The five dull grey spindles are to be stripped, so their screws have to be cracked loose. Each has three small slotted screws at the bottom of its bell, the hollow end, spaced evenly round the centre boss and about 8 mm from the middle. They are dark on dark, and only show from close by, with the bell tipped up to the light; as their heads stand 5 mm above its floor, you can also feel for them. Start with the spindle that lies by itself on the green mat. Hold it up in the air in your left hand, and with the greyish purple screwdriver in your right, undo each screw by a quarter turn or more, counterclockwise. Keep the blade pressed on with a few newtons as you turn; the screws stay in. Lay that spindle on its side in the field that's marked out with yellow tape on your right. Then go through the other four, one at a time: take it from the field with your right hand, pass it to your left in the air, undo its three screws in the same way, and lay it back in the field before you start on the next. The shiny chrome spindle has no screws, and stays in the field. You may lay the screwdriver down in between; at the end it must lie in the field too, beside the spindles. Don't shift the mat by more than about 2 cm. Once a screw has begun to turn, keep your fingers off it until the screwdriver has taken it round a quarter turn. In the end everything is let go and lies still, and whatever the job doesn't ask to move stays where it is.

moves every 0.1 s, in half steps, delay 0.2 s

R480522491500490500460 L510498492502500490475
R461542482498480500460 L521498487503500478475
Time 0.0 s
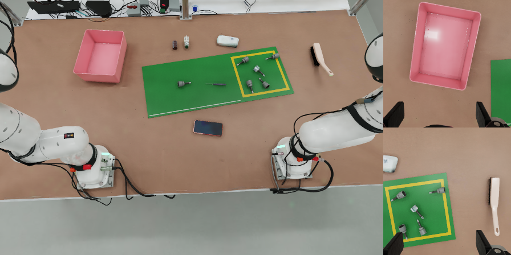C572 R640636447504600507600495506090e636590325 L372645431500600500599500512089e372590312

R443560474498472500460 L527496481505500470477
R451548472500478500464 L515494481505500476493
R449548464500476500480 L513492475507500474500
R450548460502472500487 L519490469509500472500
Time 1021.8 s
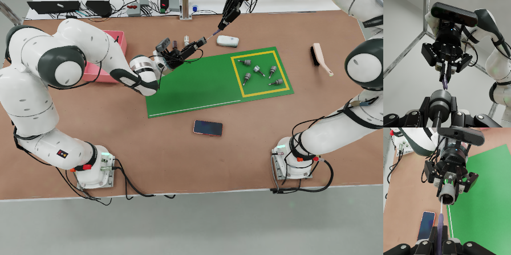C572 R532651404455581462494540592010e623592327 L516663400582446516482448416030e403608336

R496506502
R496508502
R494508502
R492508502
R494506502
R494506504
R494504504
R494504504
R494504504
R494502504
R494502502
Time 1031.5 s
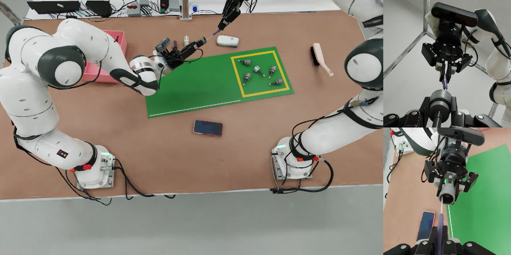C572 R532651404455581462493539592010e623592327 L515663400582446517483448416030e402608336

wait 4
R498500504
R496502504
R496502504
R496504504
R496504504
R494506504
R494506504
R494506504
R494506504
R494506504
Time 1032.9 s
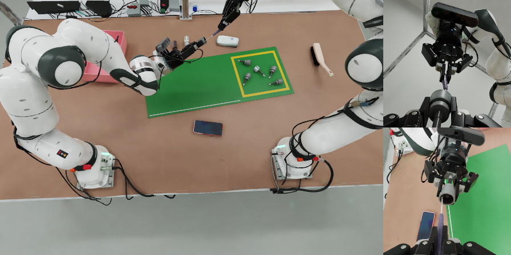C572 R532651404455581462493539592010e623592327 L516663400582446516482448416030e402608336

R496504504
R496504504
R496502504
R496502504
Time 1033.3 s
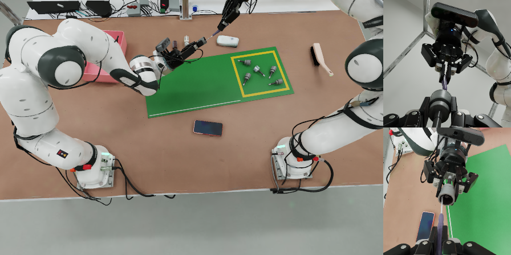C572 R532651404455581462494539592010e623592327 L516663400582446516483448416030e402608336

R496502504
R496502504
R498502502
R498502502
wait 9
R496500502
R496502500
R494502500
R494502498
R494502498
R492504498
R492504498
R492504498
R492504498
R492504498
R492502498
R492502498
R492502498 L502496500
R492502498 L502496500
R492502498 L502496500
R492502498 L502496500
R504494500 L502496500
R514488503 L502496500
R520484505 L502496500
R526480505 L502496500
R524480505
R520478503
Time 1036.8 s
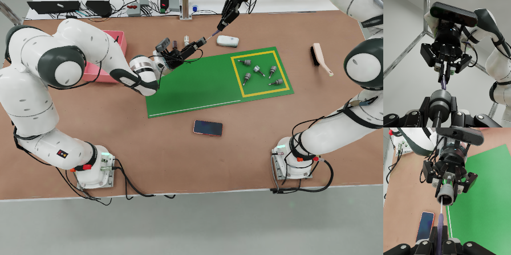C572 R532652405455581462494539592010e622592328 L515663400582446516483448416030e402608336

R514484501 L498506504
R512488501 L498508502
R508490500 L498508502
R506492500 L498508502
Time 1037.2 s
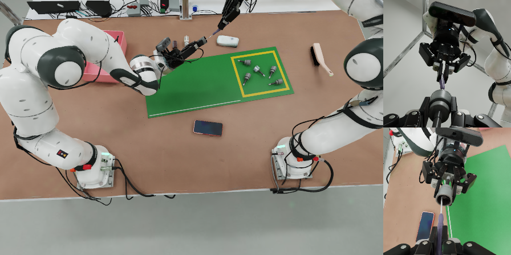C572 R532651405455581462493539592010e622592328 L516662400582445516482449416030e403608335

R504494498 L498508502
R506496498 L498508502
R504496498 L498506502
R504498498 L498506504
R504498498 L498506504
R504496498 L498504504
R504496498 L498502504
R504494498 L498500504
R504494498
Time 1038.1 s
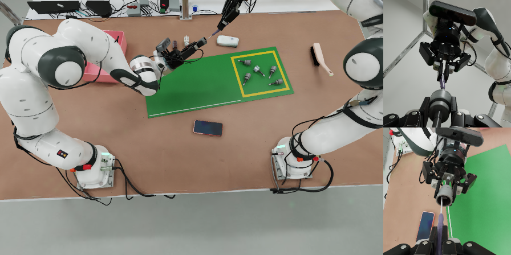C572 R532651405455581462493539592010e622592328 L516663399582446516482448416030e403608336

R506494498
R506494498
R506494498
R506494498
R506496496
R506496496
R506498496
R506500498
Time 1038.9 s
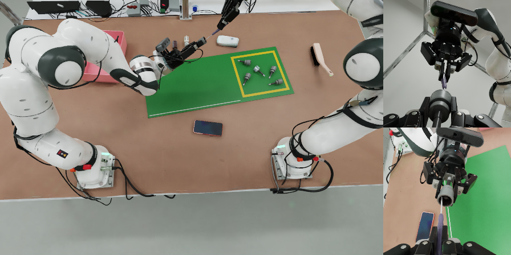C572 R532651405455581462493539592010e622592328 L515663400582446517483448416030e402608336

R506502498
R506504498
R506504498
R504504496
R504502496
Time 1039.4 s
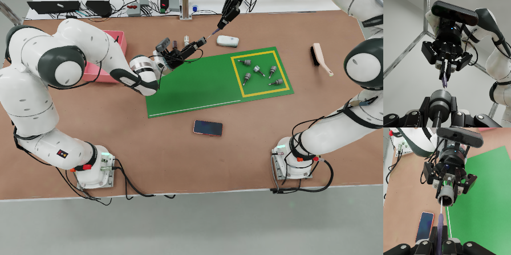C572 R532650405454581463493539592010e622592328 L515663400582446517483448416030e402608336

R502502496
hold
hold
hold
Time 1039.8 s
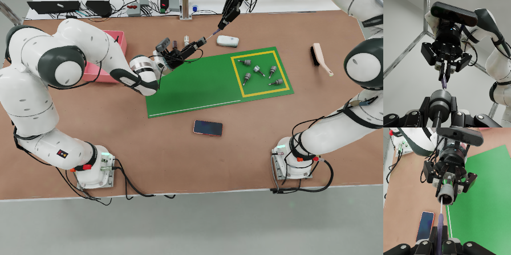C572 R532651405455581462493539592010e622592328 L515663400582446517483448416030e402608336

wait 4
R498502502
R498502504
R496502504
R496504504
R496504504
R494506504
R494506504
R494508504
R492508504
R492506504
R492504504
R492504506
R492504506
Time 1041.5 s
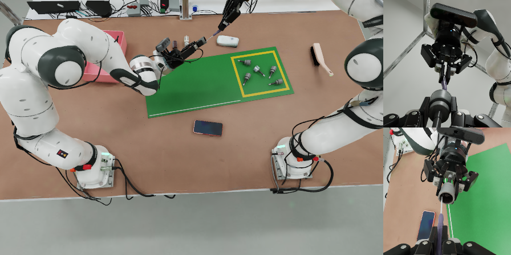C572 R532651404455581462493539592010e622592327 L516662400582446516483448416030e403608336

R492504506
R492504506
R494504506
R496504504
R496502504
R498502504
R498502504
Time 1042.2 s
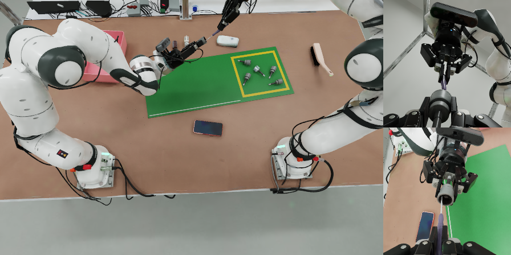C572 R532652405455581462493539592010e622592327 L516663400582446517483448416030e403608336

R498502504
R498502502
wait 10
R496500502
R496500502
R494502500
R494502500
R494502498 L502498496
R492504498 L502498496
R492504498 L502498496
R492504498 L502498496
R492504498 L502498496
R492504498 L502498496
R492504498 L502498496
R492504498 L502498496
R492504498 L502498496
R492504498 L502498496
R492504498 L502498496
R492504498 L502498496
R502496500 L502498496
R514490503 L502498496
R520486503 L502498496
R526482505
R522482505
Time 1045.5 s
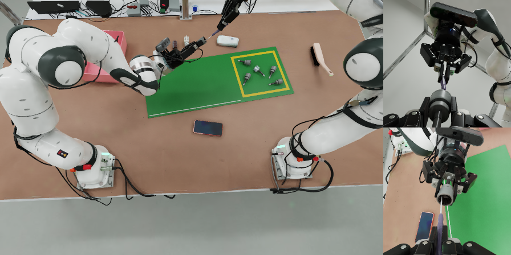C572 R532652405455581462493539592010e622592328 L516663400582446517483448416030e402608336

R516482501 L496506502
R512486501 L494508502
R508488500 L494508502
R506490498 L494508502
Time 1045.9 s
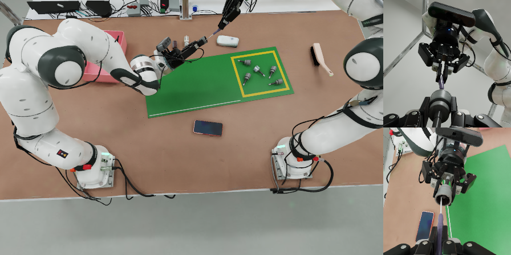C572 R532651405455581462493539592010e622592328 L516662400582445516482448416030e403608336

R502492498 L494508502
R502494498 L494508502
R502494496 L494508502
R502496496 L496508502
R502496496 L498504500
R502496496
R502496496
R504496496
